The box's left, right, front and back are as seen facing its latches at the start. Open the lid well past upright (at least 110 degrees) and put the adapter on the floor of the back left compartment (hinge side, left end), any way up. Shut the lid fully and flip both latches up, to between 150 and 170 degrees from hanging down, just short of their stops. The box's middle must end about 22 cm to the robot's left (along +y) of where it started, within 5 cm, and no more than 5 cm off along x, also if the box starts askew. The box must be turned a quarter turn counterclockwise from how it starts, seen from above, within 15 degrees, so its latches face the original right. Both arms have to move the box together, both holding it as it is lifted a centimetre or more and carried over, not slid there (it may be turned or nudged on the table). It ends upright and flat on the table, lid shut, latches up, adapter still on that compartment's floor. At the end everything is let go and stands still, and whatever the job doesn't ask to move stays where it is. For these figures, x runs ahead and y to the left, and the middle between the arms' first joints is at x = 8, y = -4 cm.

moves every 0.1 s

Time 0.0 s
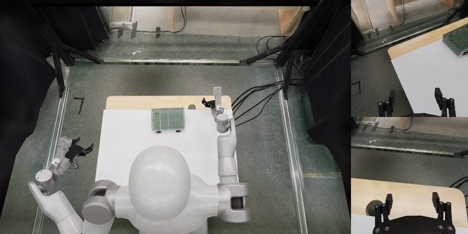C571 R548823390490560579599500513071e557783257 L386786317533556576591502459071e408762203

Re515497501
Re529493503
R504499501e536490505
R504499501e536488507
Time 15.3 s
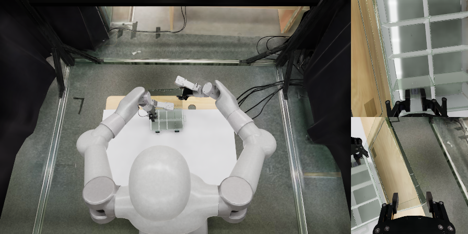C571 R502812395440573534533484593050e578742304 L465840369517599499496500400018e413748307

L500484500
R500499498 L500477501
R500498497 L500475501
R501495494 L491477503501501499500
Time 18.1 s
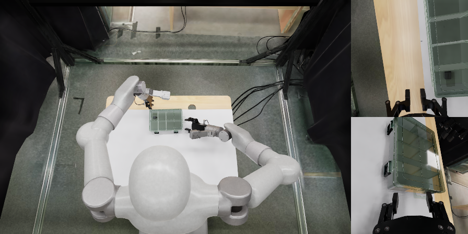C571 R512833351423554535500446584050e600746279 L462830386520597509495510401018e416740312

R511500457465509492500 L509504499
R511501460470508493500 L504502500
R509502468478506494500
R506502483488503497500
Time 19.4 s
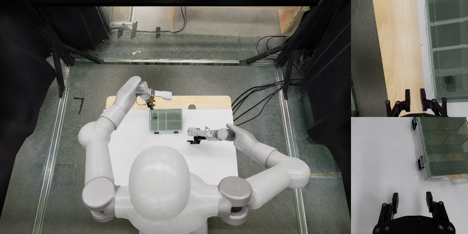C571 R515834335432571517507483598050e605740276 L464831385520598509495510401018e417740313

R487498495495505498488 L499504497
R474495490490509495488 L497508495
R458496494488509496492 L497513495500501500500
R453500504488509496500 L498515497
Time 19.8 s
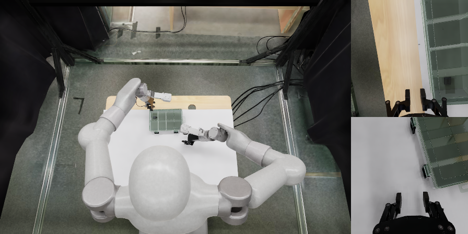C571 R506835334439578514520497598039e602742280 L463834384520597509494510401018e417742312

R468501508494505498500 L500510494
R486499510 L501504491
R500501509 L498501491500501499500
R501499508500499501500 L495501491
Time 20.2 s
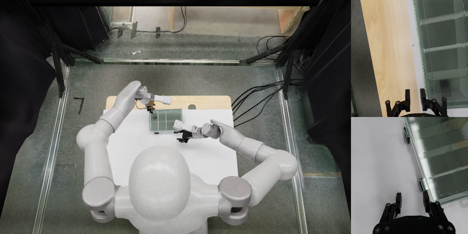C571 R501835337440579513522501598039e597745284 L463836381521597509493510401018e414743310

R503499507500499503500 L491501487500503498500
R505500509501499504500 L489501483499504497500
R508502511502499505500 L485501474498506495500
R509503513502499506500 L485501468498507494500
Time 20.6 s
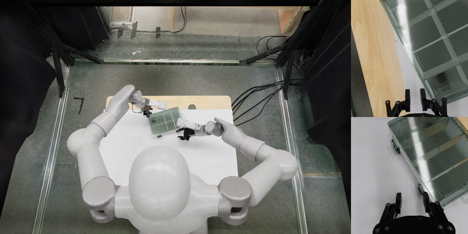C571 R502835340435575513520500598038e598745284 L459836375525597506487510401018e406743307

R509503514501500506500 L486502464497507494500
R507502514501500506500 L490502463497508494500
R503502514501499507500 L494501463496508494500
R501502515500498507500 L496501463496507494500
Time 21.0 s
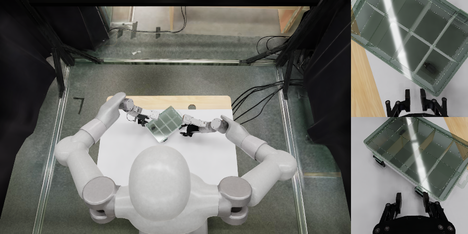C571 R505835345428568514519500598038e597746284 L454837361534594499476507403018e394743300

R499502515500499506500 L501502463495507493500
R497501515501499506500 L503502462494507493500
R495501512501499506500 L506502467495506494500
R495501510501499505500 L507501472495506496500
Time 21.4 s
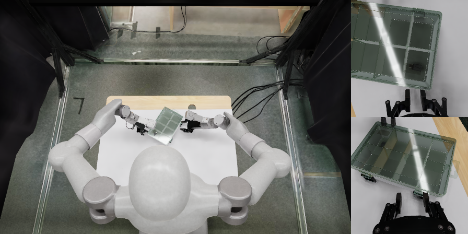C571 R505835352422561514517500598038e593749287 L455837345542590487466502406018e389743295

R495501506500499504500 L507501480496504497500
R496500504 L506500487497502497500
R502501499 L497500494
R508500496 L491499500
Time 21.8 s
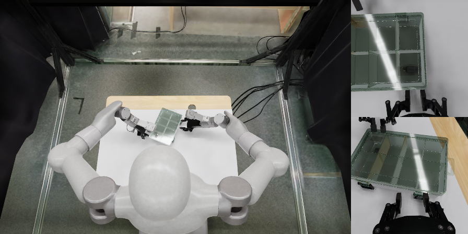C571 R505835353421559513517500599038e592750287 L456837340544588482463500407018e389744294

R510503496501502503500 L494501510
R508505498501504505500 L501501518501500501500
R506510499501506507500 L509503527
R505511501502508509500 L511505532
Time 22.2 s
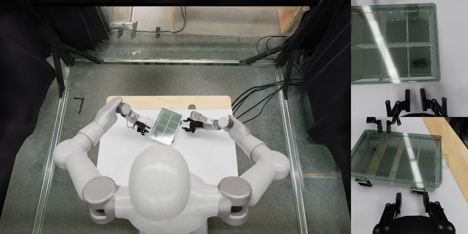C571 R508836354417552521523499597038e592752284 L456839348543589483463500407018e394745298

R503513500501510510500 L512506534501499501500
R501512500501510511500 L512505534
R500509501501508509500 L511504528
R499507502501506507500 L509504523500500501500
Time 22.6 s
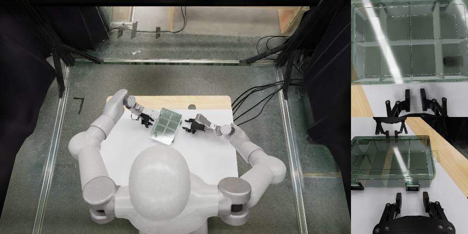C571 R510839355414541532534500594038e590757281 L461841359542589483463500407018e406747305

R498503501501503504500 L505502513
R498503499 L503500505
R498501499
R498501499
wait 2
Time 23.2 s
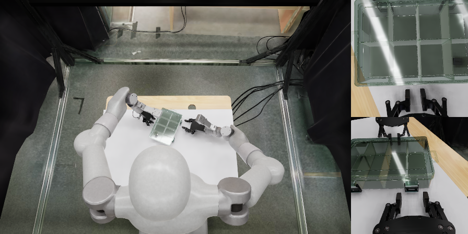C571 R509840355414538534537500593038e589759280 L462842362541589483463500407018e411747307

hold
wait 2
R498502500500501501509 L501499501
R495503501500502502509 L503499501500501499500
R491504502501502503507 L505499502500501498500
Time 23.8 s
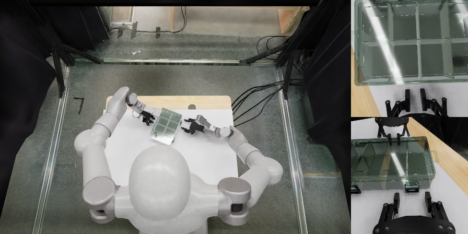C571 R508841356414536536538500592046e587760280 L462842362542589483462500407018e412747307

R488503504501501504500 L508499502499501497500
R488502504501500503500 L508499501
R489501504501500503500 L508499501500501498500
R494500502 L505499501
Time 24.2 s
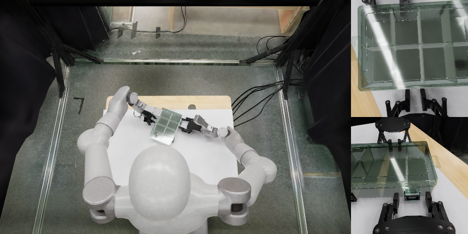C571 R504842357413532537539500592047e583763281 L465842362544588482461500408018e414747308

R498500501 L503499500e502496503
hold
hold
hold
